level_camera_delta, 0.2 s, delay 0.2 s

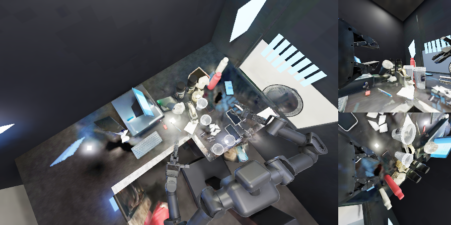R 540 1132 380, -53 59 61, 34 -51 79, 58. L 59 1110 87, 15 -15 98, -5 99 16, 50. Camera 1325, 0 96 28, 100 0 0

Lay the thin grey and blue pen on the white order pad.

R440490504496504506492 L500500500500500500501
